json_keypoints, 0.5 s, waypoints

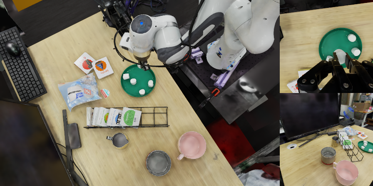R 390 -190 154, 0 1 -100, 26 97 0, 22. Camera 653 136 1168, -16 -21 -96, -79 62 0
{"arm": {"points": [390.2, -190.9, 274.3, 384.4, -210.5, 154.2, 395.3, -170.0, 154.4]}}

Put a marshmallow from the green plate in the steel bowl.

{"arm": {"points": [521.8, -69.2, 284.7, 517.5, -96.5, 165.9, 524.9, -54.5, 163.7]}}
